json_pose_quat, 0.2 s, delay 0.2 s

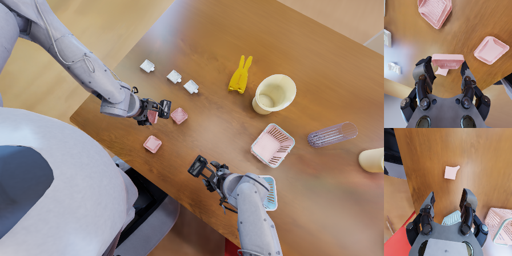R 289 -185 101, -8 41 -91, 98 20 0, 65. L 273 159 80, 25 -7 -97, -76 -63 -15, 63. Camera 223 -144 847, 18 18 -97, 73 -68 1
{"right": {"position": [0.289, -0.185, 0.101], "rotation": [0.167, -0.619, -0.755, -0.138], "gripper": 0.065}, "left": {"position": [0.273, 0.159, 0.080], "rotation": [0.023, -0.894, 0.429, -0.129], "gripper": 0.063}}

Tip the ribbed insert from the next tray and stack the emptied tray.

{"right": {"position": [0.289, -0.186, 0.101], "gripper": 0.066}, "left": {"position": [0.220, 0.190, 0.082], "rotation": [-0.029, -0.919, 0.324, -0.224], "gripper": 0.048}}
